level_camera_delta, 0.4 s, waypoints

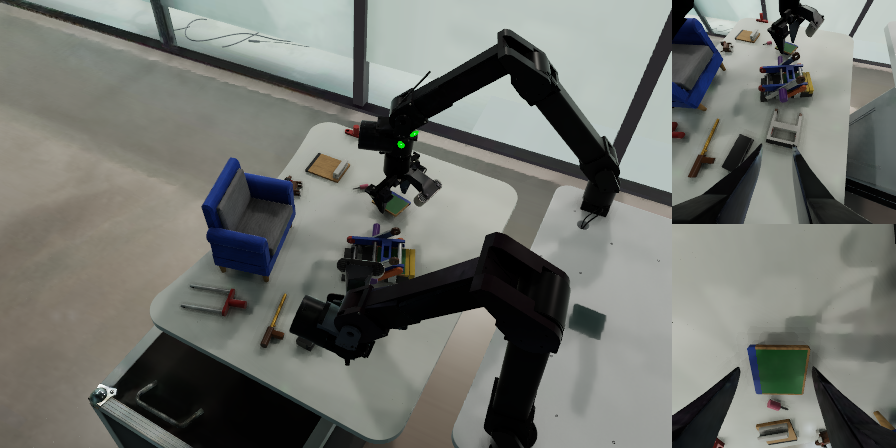R 125 998 963, -3 100 -4, -65 -5 -76, 82. L 39 895 599, 15 64 75, 98 0 -19, 32. Camera 1024, 0 75 66, 100 0 0

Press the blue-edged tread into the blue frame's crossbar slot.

R499500499500501501460 L500500500499501500501
